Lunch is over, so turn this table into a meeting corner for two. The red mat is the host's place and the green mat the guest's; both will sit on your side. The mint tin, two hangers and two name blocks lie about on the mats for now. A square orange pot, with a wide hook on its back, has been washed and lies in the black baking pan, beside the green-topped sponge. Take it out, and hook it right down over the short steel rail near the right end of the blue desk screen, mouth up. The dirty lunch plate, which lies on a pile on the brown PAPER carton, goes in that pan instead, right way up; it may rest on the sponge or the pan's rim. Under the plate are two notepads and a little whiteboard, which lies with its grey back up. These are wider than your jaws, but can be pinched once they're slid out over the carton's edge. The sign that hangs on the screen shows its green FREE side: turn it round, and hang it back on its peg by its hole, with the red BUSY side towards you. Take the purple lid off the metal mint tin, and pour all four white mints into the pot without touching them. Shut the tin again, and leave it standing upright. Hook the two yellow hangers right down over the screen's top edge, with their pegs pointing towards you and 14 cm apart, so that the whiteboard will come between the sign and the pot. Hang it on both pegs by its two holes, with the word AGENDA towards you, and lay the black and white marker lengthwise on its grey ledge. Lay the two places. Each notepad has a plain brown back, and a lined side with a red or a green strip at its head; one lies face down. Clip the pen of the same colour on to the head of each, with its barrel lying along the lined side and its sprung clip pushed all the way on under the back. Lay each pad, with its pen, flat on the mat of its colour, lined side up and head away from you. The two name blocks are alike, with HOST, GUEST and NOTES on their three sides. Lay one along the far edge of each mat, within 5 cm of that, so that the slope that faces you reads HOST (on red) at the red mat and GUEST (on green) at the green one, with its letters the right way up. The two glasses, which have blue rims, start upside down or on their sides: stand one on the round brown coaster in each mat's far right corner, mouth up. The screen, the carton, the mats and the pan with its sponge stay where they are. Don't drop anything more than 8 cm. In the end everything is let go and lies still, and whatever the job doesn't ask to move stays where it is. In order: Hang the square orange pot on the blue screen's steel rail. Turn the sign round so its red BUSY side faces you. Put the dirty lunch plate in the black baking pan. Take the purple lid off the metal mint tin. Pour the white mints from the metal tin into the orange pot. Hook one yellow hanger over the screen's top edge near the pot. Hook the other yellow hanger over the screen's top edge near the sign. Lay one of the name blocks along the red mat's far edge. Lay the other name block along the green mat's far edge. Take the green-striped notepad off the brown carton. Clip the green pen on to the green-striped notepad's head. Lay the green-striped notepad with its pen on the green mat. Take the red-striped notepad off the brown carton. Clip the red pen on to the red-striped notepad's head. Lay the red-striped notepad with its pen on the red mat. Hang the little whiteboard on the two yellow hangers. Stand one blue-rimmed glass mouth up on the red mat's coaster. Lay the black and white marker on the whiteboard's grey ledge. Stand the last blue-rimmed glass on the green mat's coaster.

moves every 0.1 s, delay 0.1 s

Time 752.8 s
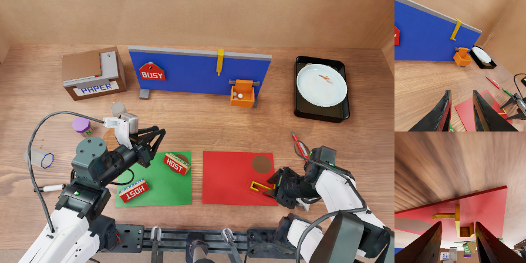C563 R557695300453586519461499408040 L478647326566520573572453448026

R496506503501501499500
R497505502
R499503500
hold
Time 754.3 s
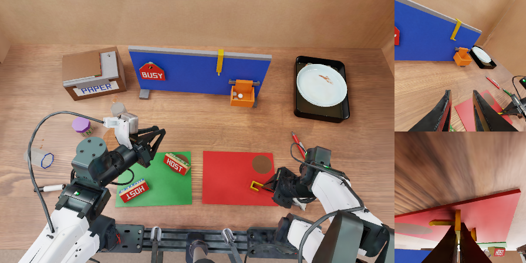C563 R555697300453586520460500408004 L478647326566520573572453448026

hold
R502479506503500499498 L504491505493497496531
R504458512505500498498 L507481510486495493531
R498444526512496492498 L508477515474491489515
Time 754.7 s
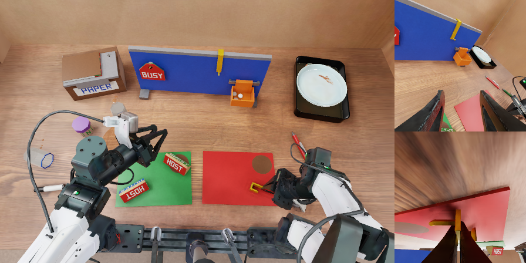C563 R555693298452586518461497408004 L479645327565523572571449451057

R492440540519492486498 L507480517466487486500
R475450547522488480498 L508483517461485484500
R464459554524487476498 L509482517459485483500
R462462555528487474498 L505482519458483482500
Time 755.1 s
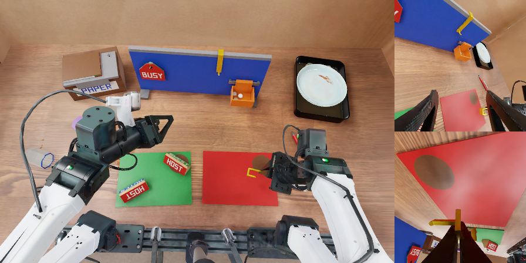C563 R545677312461587531484527405004 L482639332561546565569429485057

R465461553531489472498 L502482521458481482500
R470460551536491472498 L503483519459481481500
R471456552540492473498 L506482518459482481500
R476461545541492474498 L509483515458483481500
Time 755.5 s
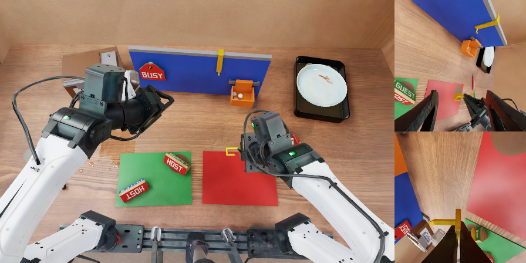C563 R530668327473580554513558420004 L482635338556567549559426533057

R479468538541492473498 L511483515458483480500
R480465533544494476498 L512483515458483480500
R481467527544496478498 L512483514457484480500
R483467520544499482498 L515484512460485481500
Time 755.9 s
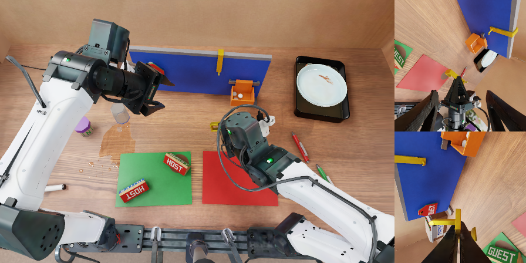C563 R518654339474547584531587461004 L484629343559577525541445573057

R484467515543501486498 L518484511463486481500
R487471506538504491498 L526505504473492487500
R488475499533505495498 L532526499480496492500
R490482493524504499498 L521525495487498496500
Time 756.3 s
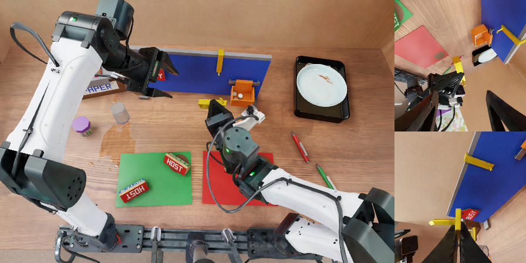C563 R511638343473497596528595510004 L489628347566574512527462588057

R490488490517502502498 L511517491489499497500
R493496493508501500498 L503509494493498498500
R495503497502501497498 L503508495494499498500
R497504500499502497498 L503508494494500499500
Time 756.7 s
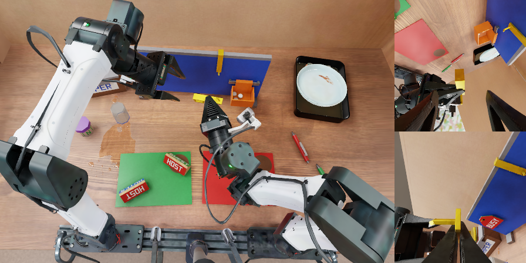C563 R509634341474482595526593525004 L491630345567574509526466590057

R498503500 L504507494495500499500
R498503500 L504507494495500499500
R497503500 L503507494495500499500
R497502500 L502505496496500499500
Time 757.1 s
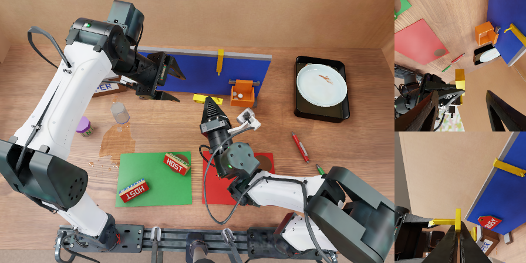C563 R508634341474483595527593524004 L491631345567574508526467591057

L502503497497500499500
R499498501 L501503498
R499497501 L501503498
R499497501
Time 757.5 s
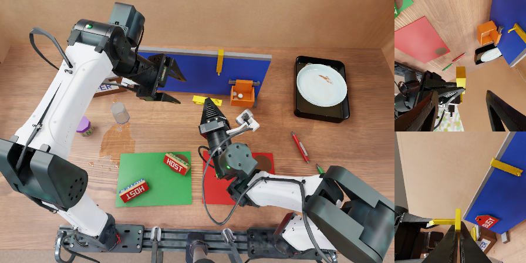C563 R508635341475484595529593523004 L492632344568573506525469592057

R499497501
R499497501
R499497500
R499496500
R499496500
R499497500
R499498500
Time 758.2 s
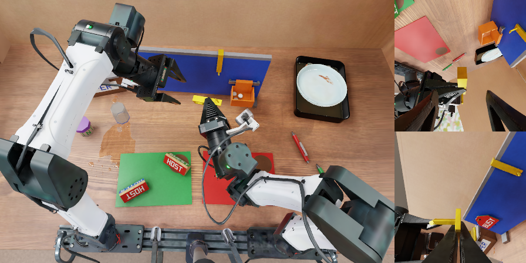C563 R508635341475484595528593523004 L492632344568573506525469592057

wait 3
L507508502
L514517504499500500500
L518520505
L517520504
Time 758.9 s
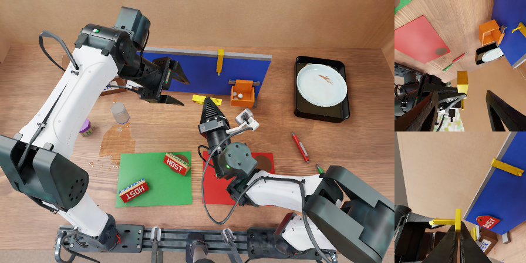C563 R508635341475484595528593523004 L496636344569573505526469591057

L514519504
L511519504
L506514505499498502500
L503511505499498502500
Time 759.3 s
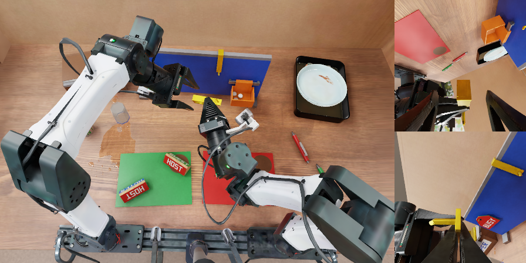C563 R508635341475484595528593523004 L501640344570572504526470592057

L500507505500498502500
L499507505
L499506505
L499505505
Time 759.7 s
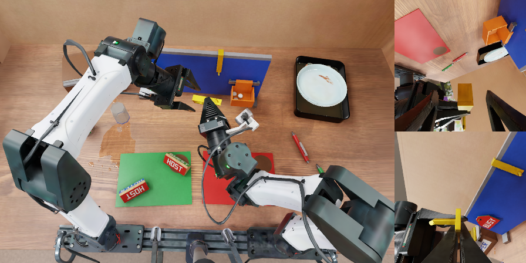C563 R508635341475484595528593523004 L501641344570572504526470592057

L498505505
L498505504
L499504503
L499502502
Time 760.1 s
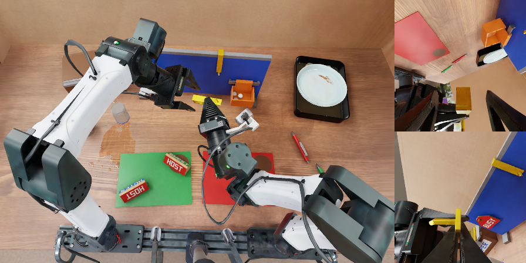C563 R508635341475484595528593523004 L501642345568573505525470592057

hold
hold
L500499500500500500460
L500499501500500500460
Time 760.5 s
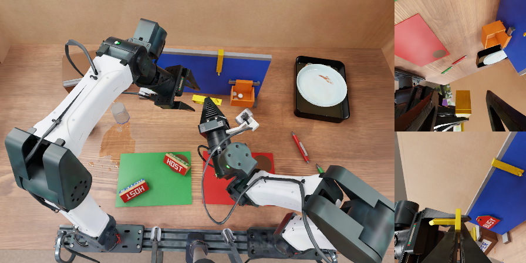C563 R508635341475483595528593523004 L501642345568573505525470592037

L500499501500500500463
L500499500500500500481
L500499500500500500485
L500499500500500500485
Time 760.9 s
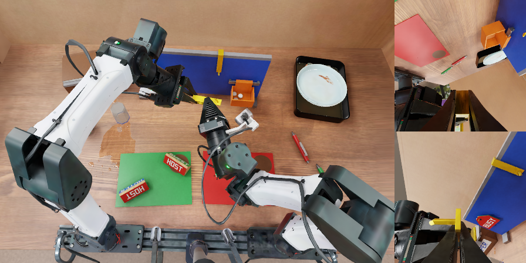C563 R508635341475484595528593523004 L501642346568573505525470592016

L500499500500500500485
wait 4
R501499500501500500524
R501499500501500500524
R500501500500500500516
R500503501 L500497500
R500503501 L500497500
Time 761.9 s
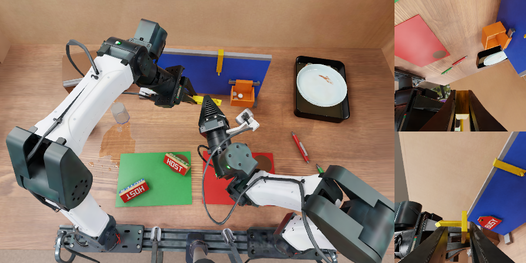C563 R508634341475482595527593524027 L501643346568573505525471592016

R500502501 L501497500
L500497500
L500497500
R504497494501500501500 L500497500
R506494488 L500497500
R510497477 L500498500
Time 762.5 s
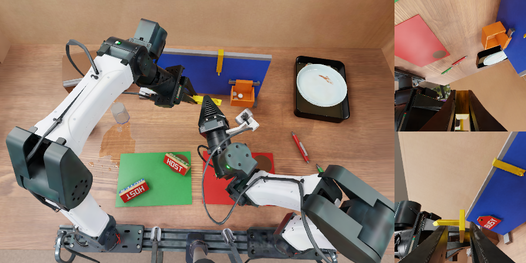C563 R508634340475482595527593525027 L501642346568573505525471592016

R513502466
R515511460
R517514459
R516513473498503499500 L497492507508504505490
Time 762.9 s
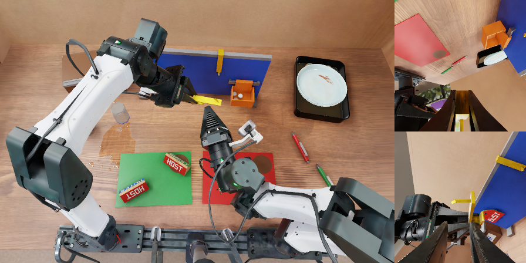C563 R509633328472479594524593527027 L501642345568573505525471592016

R514511488498504498500 L495485513516508510490
R511507496499503498500 L491486522525513519490
R508508496499502498500 L487497527529516527490
R506507496 L484504532532517532490
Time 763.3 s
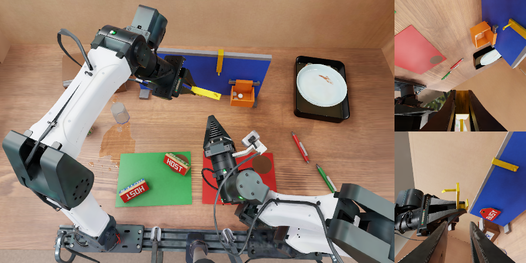C563 R511634326475480595525593526027 L499635350559579516537455581016

R506507496 L481505536534517535490
R504505497 L477506532534517537490
R503502498 L474506530534517539490
L472505529533517540490
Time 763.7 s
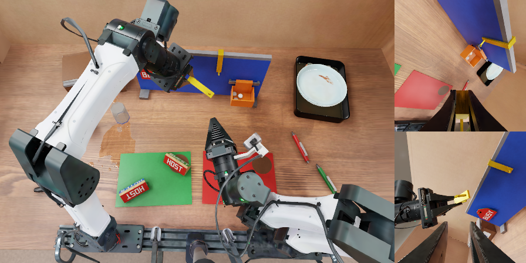C563 R512636325475482595526593525027 L496634361539583539564445554016

L471504527533517541490
L471497526534517541490
L470494524534516542490
L464494525532514543490
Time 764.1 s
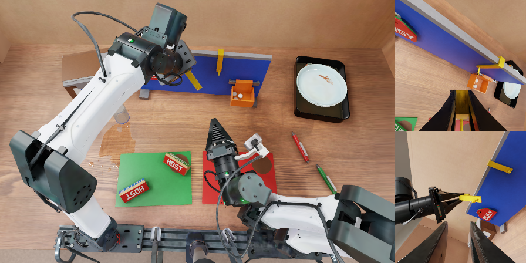C563 R512636325476481595526593525027 L491633372521572566587455521016

L459496526530512544490
L463506528525512542490
L467515529520511541490
R498503500499500499500 L480520527511508530490
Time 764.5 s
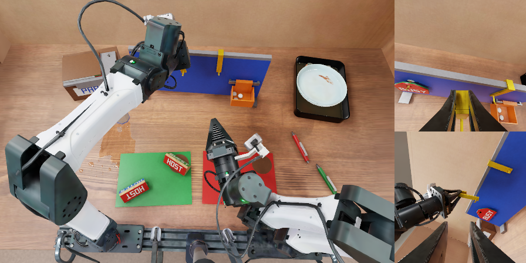C563 R512636325476481595526593525027 L485630384511548587598482498015

R497505501499500498500 L493523524503505520490
R498505501 L498524516498503512490
R498505501 L497518510498501507490
R498505501 L495503506501500504490
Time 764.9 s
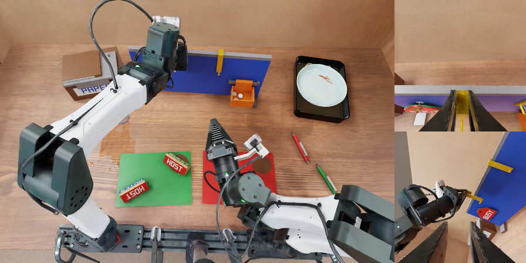C563 R512636325475481595526593525027 L485636388509547588600497492015

R498505501 L495499505
R498505501 L495500505
R498505501 L495500505
R499504501 L495501504
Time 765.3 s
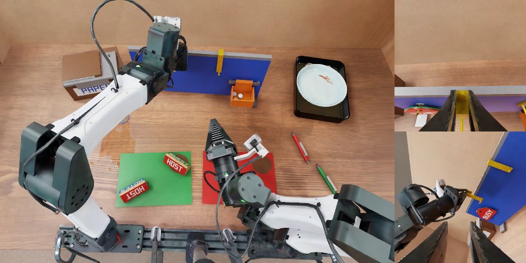C563 R512637325475482595527593525027 L484635389508546588600498492015

R499502501 L497502503
L498502502
hold
hold
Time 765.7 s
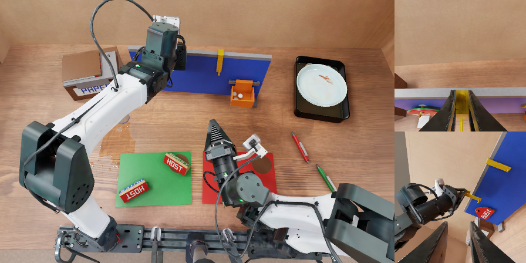C563 R512637325475483595528593524027 L483636390507546588600499492015

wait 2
L501500503
L501501505
L501502506501500499490
L501503506
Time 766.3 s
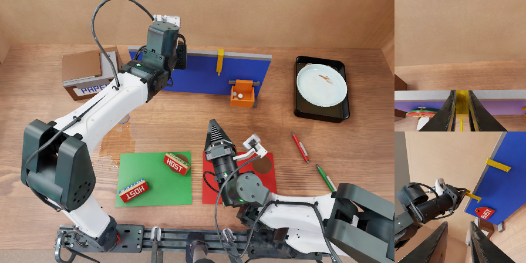C563 R512637325475483595528593524027 L484636391507545589600499493015

L501503506
L502504506501500499490
L503503507
L502503506
